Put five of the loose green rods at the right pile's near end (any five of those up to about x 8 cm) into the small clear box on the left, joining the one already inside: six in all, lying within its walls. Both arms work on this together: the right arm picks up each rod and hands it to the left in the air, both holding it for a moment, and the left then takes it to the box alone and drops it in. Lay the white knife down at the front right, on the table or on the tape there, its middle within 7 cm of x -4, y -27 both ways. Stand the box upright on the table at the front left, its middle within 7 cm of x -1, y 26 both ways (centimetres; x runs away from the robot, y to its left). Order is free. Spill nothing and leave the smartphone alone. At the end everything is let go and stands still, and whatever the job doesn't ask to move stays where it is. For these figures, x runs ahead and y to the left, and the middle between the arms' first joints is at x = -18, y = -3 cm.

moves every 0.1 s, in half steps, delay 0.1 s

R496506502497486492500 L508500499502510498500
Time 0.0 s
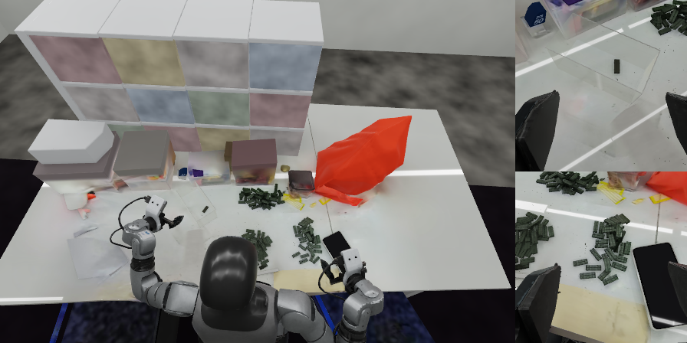C556 R563720319473558577595504531080e559715253 L429728360539562568589495455080e420720295

R490510505495474482500 L518500499504520494500
R487518509492466478489 L528500498506524494495
R483520513492468478489 L532498498508522493495
R485520511493474482494 L530498498506520494500
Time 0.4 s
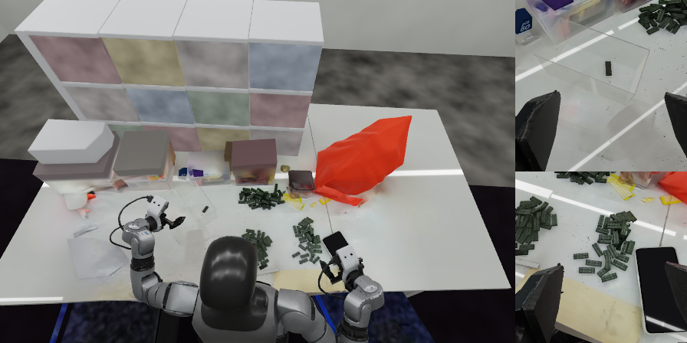C556 R561722320467563571590498543073e560713252 L432728359546560565584494446077e420721295

R485520509493474482492e516474499 L532498498506520494500e497498492
R485520511495472482493e516470499 L534498498506520494500e495496492
R483518511495474484500 L534498496506520494500
R479518514497472486492 L534496498506520494494
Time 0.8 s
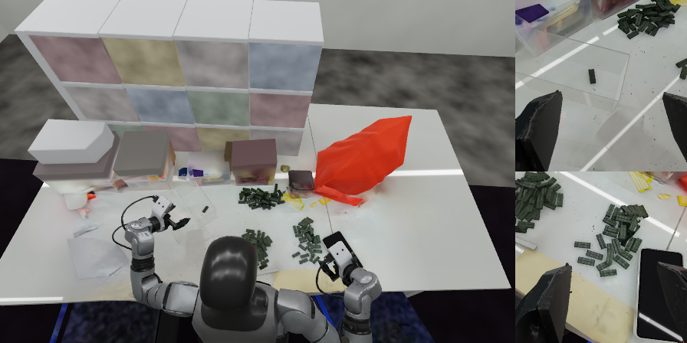C556 R559726321464570562581491557063e563709253 L438728359556556561577492437075e420721294

R481520511495472484492 L534498498506520496494
R487518511495474482500 L534500498504520494500
R487518513495474482493 L534498498506520494500
R487520513497474482493 L536498497506522494500
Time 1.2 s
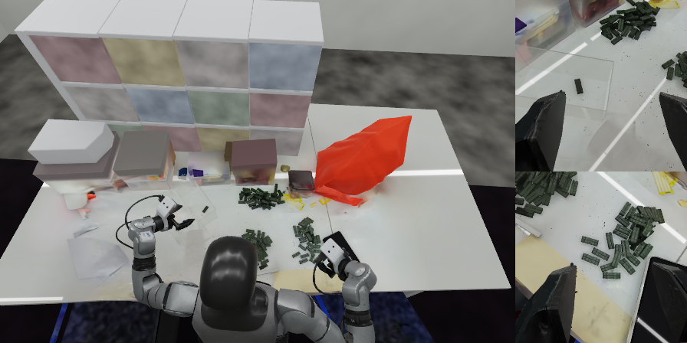C556 R555730323460575553570487570055e565706255 L443729359564553556570492429070e421722294

R489518513497476482500 L534498498506520494500e498496500
R487518513497474482492 L536496497506520494494e496494500
R487518513497472480493 L536496495506522494494
R487518513497474482500 L534496496506520494500
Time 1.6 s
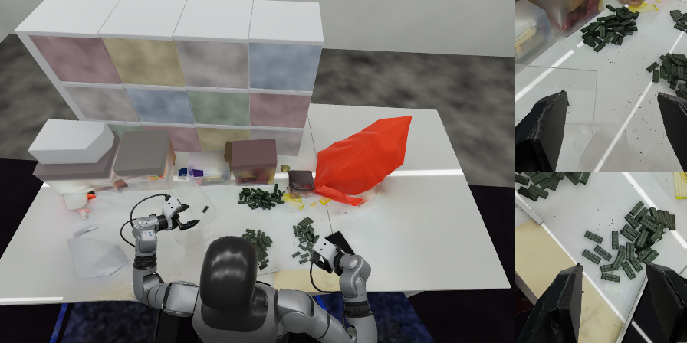C556 R553733325460580545557483581045e568704259 L448729358572549549561491421066e421722295

R489520511495476482492 L532496498506520494500
R487520513495474482492 L536496497506520494500
R489518513497476482500 L534496498506520494500
R489518513497474482492 L536496495506520494494
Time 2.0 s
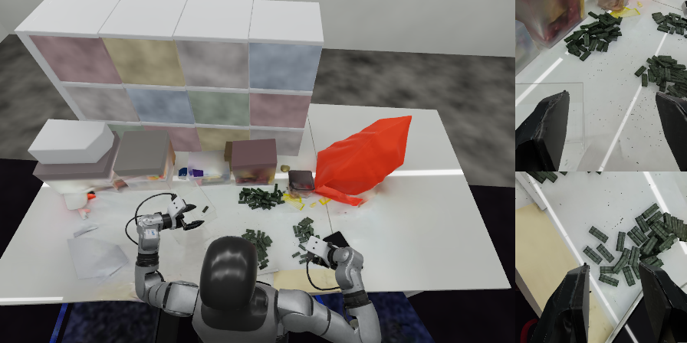C556 R550737327462585535542482589036e570701264 L453729358578546543552492415065e422722296

R489520513497474482493 L538496495506522494494e499494508
R489518513497474482500 L536496495506520494500e497492508
R489522511495474482495 L534496498506520494500
R489522511495474482495 L536494497507522491500
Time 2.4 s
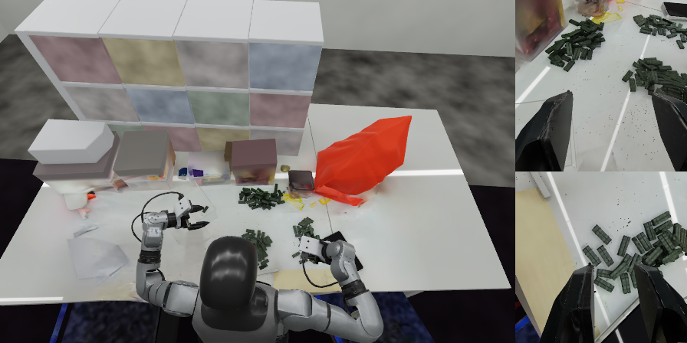C556 R547741328465590527526481595028e572699270 L459729357584543534541492409059e422722297

R491520511495476484500 L532494498507520491500
R493522509495476482500 L534496496505520492500
R493524509495474480500 L536494495506520494500e501492516
R492522507495474482500 L534494498506520494500e499490516
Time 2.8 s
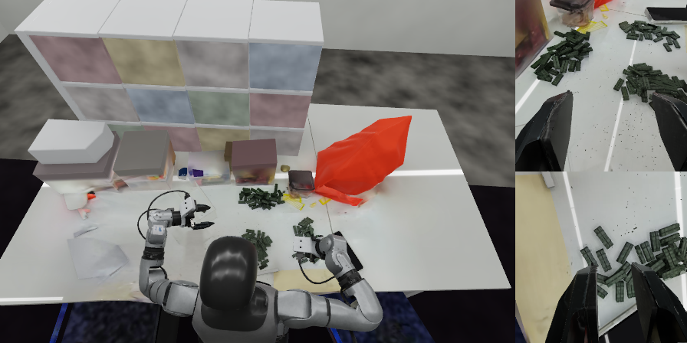C556 R545744330470593520509482598025e573698277 L464729357588539526531494405059e423722300

R492524507493474482500 L534494496506520494500
R495522508495474482500 L532494498505520492500
R493522509495476482500 L532494496505520492500
R498516504497484488500 L524494496504514494500
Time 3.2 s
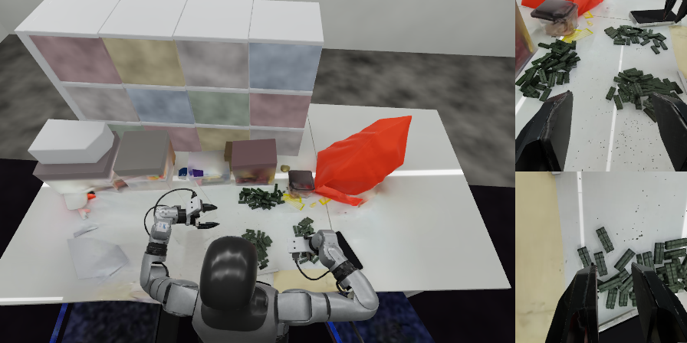C556 R543748332476596512492486599025e572699283 L470729356592536517520495402059e424721302

R496512506497486490500 L520494499504512496500
R497510508499484490500 L520494499506512496500e499488512
R495510512499482488500 L524494498506514496500e499488514
R497510510499482488500e496496524 L524492496506514494500
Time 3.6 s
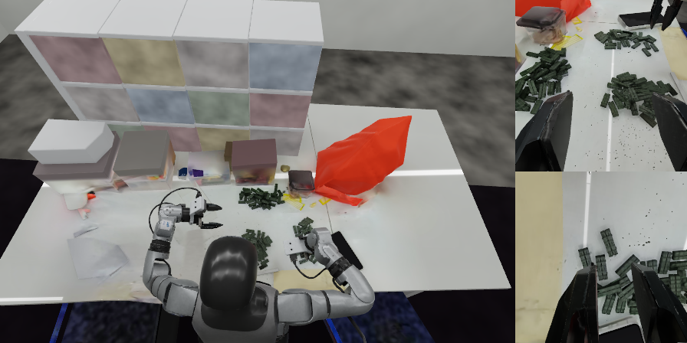C556 R542752332481598507482490598025e571701287 L473730355594534510512496401059e425721304

R499506510501486490500e498492522 L520490499504510494500
R499506508499488490500 L518490501504510494500
R501506508499490492500 L516490499504510494500
R499504512501488492500 L518490501506510494500e501490512
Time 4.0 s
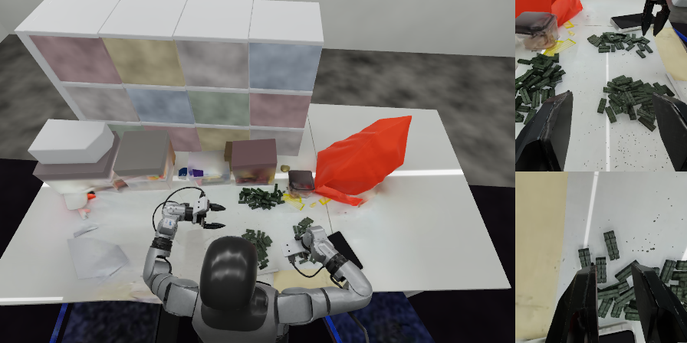C556 R541754332486599503473493596025e571701290 L476730355595532505506497400059e426720306

R499504510502488494500 L514492499504508496500e497488510
R497502512504488494500 L514490499504508496500
R499500512504490494500e497490516 L514490501504508496500
R497500512502490494500e497488518 L514488501506508496500
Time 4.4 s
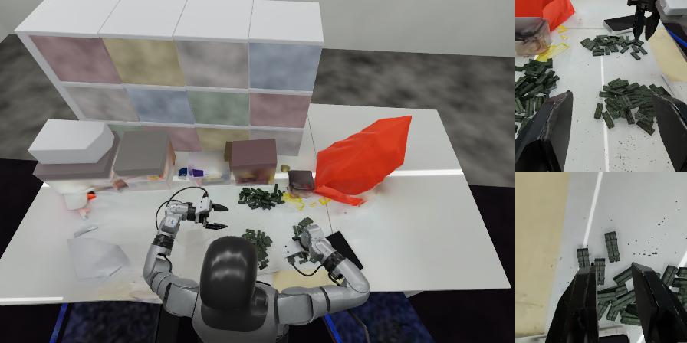C556 R541756332489599501467495594025e570702292 L478730355595531501502498400059e426719308

R499502508502492494500 L514490501504508494500
R496504504500490494500 L514490499504508494500
R495502508502486494500 L514490501506510496500e501488514
R497500512501484490500 L514490501506512496500e501486516
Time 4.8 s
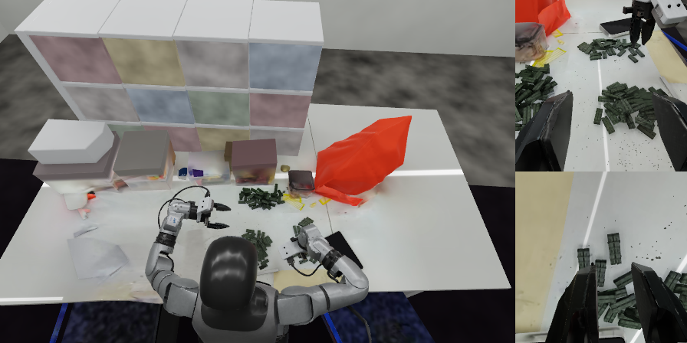C556 R541758332493600499462498592025e569701294 L480730355596529497497498400059e427719309

R501500512501484490500 L514490499506512494500
R499500512501484490500 L514490499503510492500
R501498512501488492500 L512488499504510494500
R499496510502492496500e497486514 L508486501504506496500
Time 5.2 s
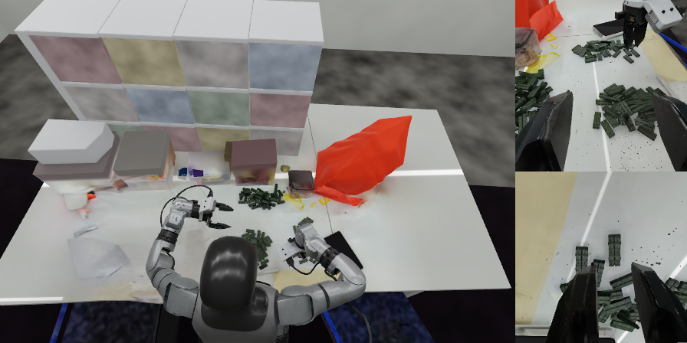C556 R541759332498600497454502589025e568702296 L482731354596528492492500400059e428718311

R501494510e501484510 L504488502
R499492508 L504488502
R496494506 L504488502
R497490510 L504488502
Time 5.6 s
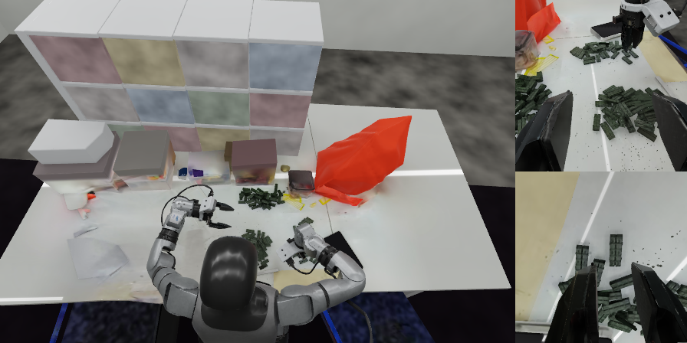C556 R541760332501600496451504587025e568700298 L482730354596528491490500400059e428718312

R499490512 L504490502
R499492508 L502492502
R498494506 L502494500
R498496504
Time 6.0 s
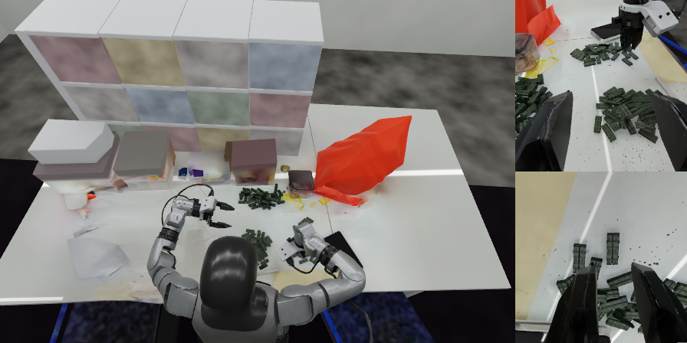C556 R541759333500600497451503587025e568700298 L482729354596527490490501401059e429718312

R498496504
hold
hold
hold
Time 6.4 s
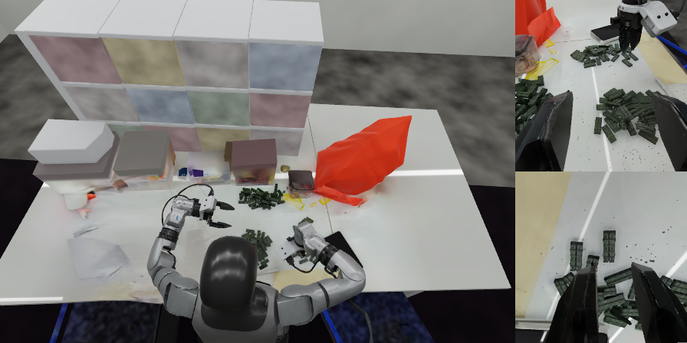C556 R541758334500600498451502587025e568700298 L482729354596527490489502401059e429718312

hold
R500504498
R500508498
R500510498
R502514496
R502516494
R502516494500502500500
R502516496
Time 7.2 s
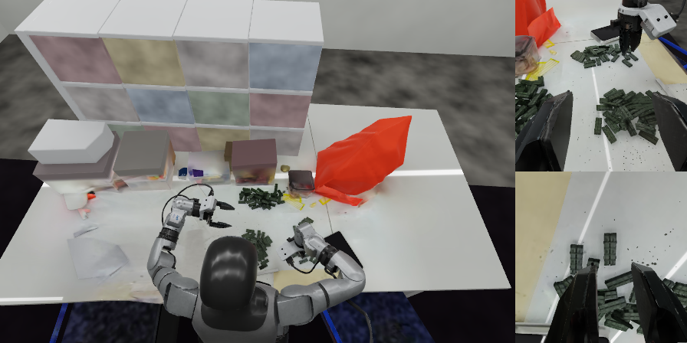C556 R540760333499600498452501588025e568700298 L482729354596527490489502401059e429718312

R502516496
R502514498e498498504
R502516498e498498506
R504516496
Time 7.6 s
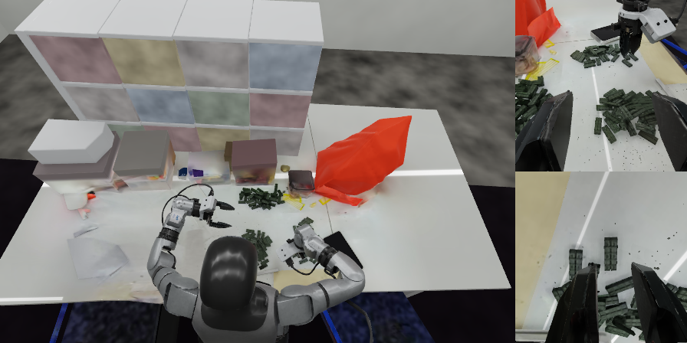C556 R540762333499600499452500588025e568701298 L482729354596527490489502401059e429718312

R504516494
R502514496
R500514496
R500516494
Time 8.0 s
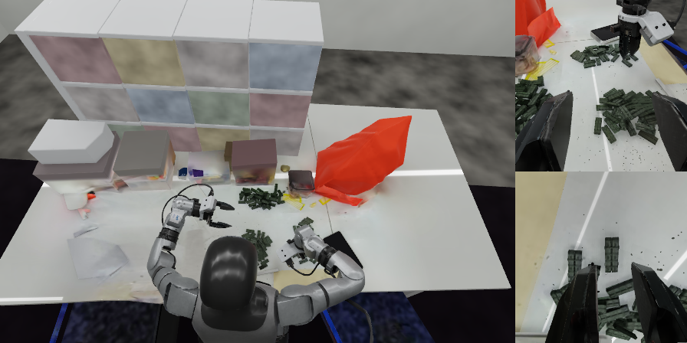C556 R541763333499600499452501588025e568701298 L482729354596527490489502401059e429718312

R500516494
R502516496
R502516498
R502516496
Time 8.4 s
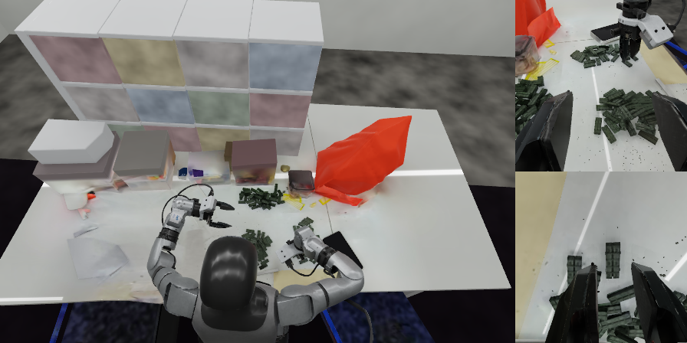C556 R541765333499600499453501588025e567702298 L482729354596527490489502401059e429718312

R502516496
R502514496
R502514496
R502514496
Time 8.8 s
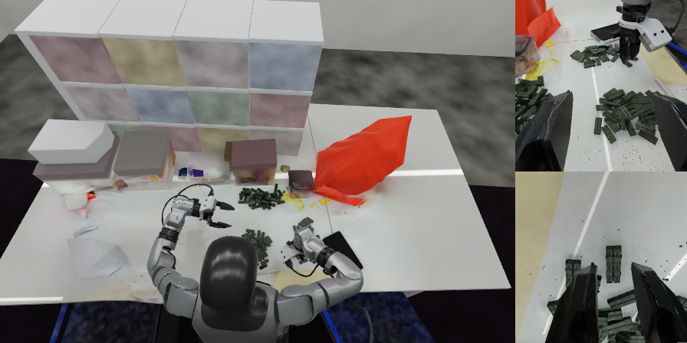C556 R541767333499600499453501588025e567702298 L482729354596527490489502401059e429718312

R502514496
R502514496
R502516496
R502516496
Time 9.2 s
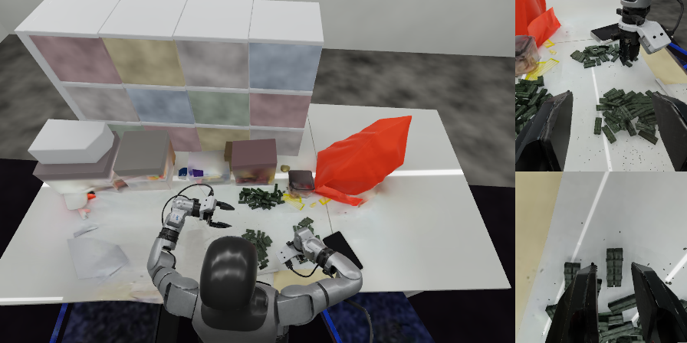C556 R541768333499600499453501588025e567703298 L482729354596527490489502401059e429718312

R502516496
R500500500500500500500
R500500500
R500500498
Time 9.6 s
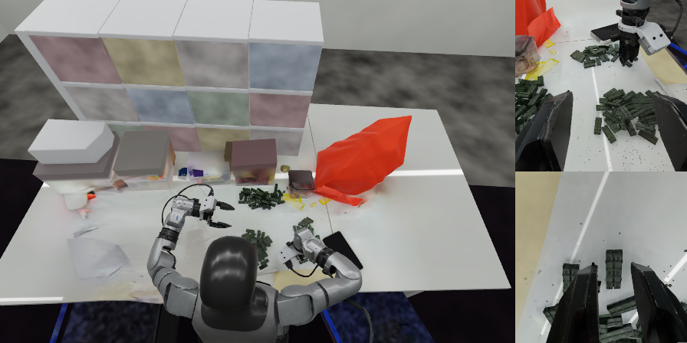C556 R541768333499600499452501588024e567703299 L482729354596527490489502401059e429718312

hold
hold
hold
R500500496500500500476
R500500498500500500476
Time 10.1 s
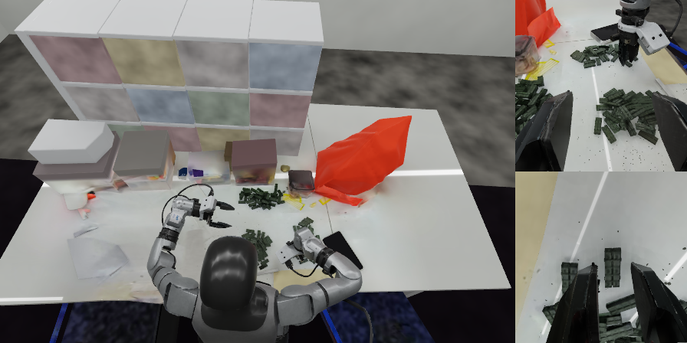C556 R541768333499600499453500588018e567703298 L482729354596527490489502401059e429718312

R500500498500500500489
R500502500500500500490
R500502500500500500490
R502500500500500500490
R496490502502496502490
R490478505502492504490
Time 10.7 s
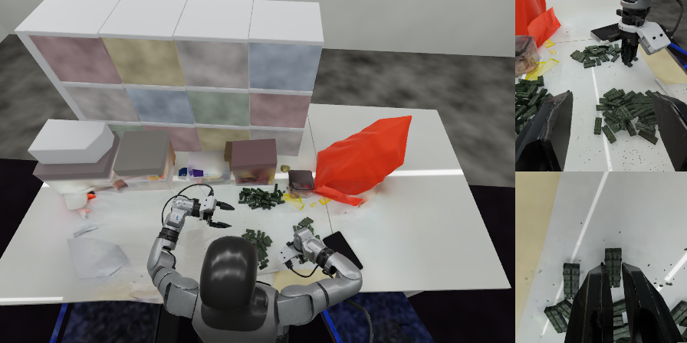C556 R541768333499600499453500588010e567703298 L482729354596527490489502401059e429718312

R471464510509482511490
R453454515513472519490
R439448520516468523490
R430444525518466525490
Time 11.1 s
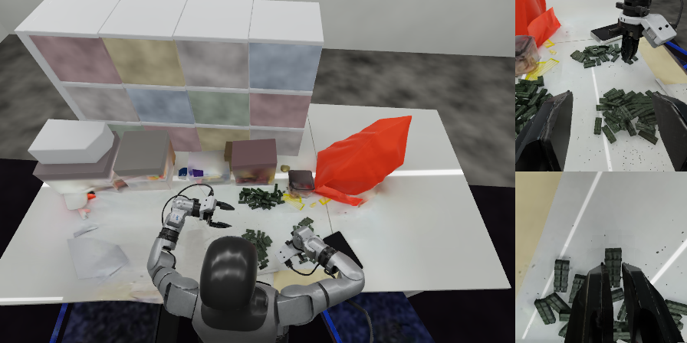C556 R536763335492600504444493582010e568701298 L482729354596527490489502401059e429718312

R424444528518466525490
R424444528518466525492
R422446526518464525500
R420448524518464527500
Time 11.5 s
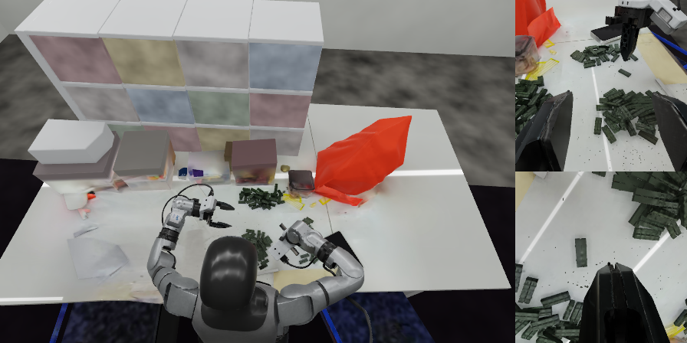C556 R525753340477597511431476568000e567699300 L482729354596527490489502401059e429718312

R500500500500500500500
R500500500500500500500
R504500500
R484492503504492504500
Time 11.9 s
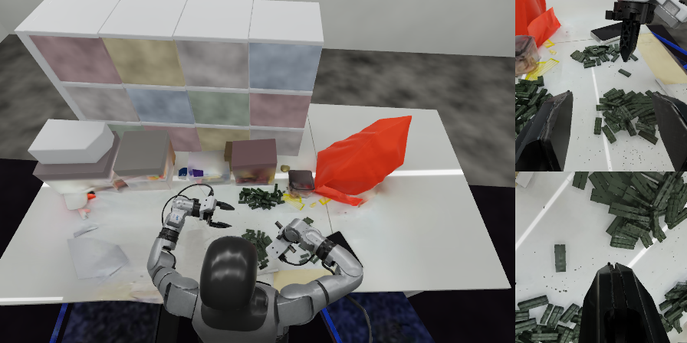C556 R521751341472595513428471564000e566699301 L482729354596527490489502401059e429718312

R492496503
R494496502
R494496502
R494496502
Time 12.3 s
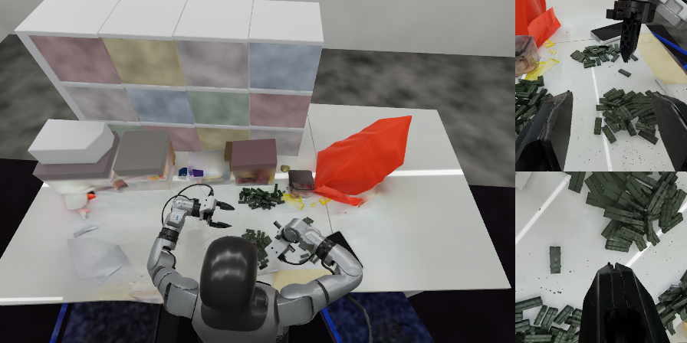C556 R520751341471595513428470562000e566699302 L482729354596527490489502401059e429718312

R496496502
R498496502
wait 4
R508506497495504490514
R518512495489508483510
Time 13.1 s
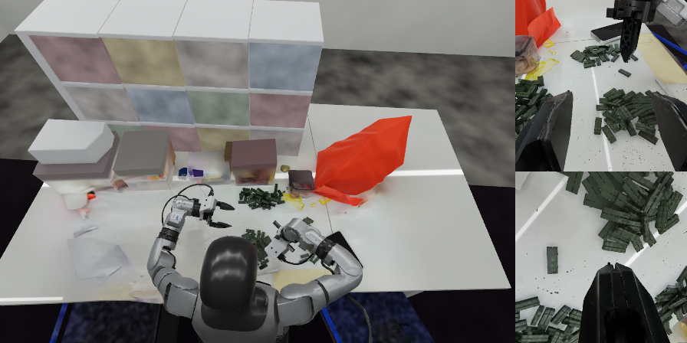C556 R520750341471595513427469561002e566699302 L482729354596527490489502401059e429718312

R520514493487510481506
R521516490489510485513
R523516492491508487514
R522516492493506488509
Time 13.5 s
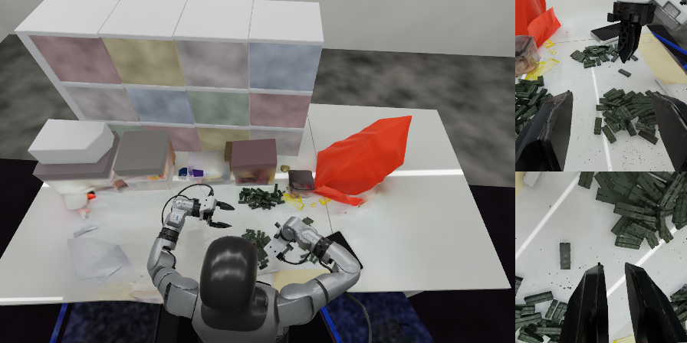C556 R522752340480598509428479566019e565699304 L482729354596527490489502401059e429718312

R520516493493506488500
R518514495493506490500
R518512495493506492500
R518510497495504492500
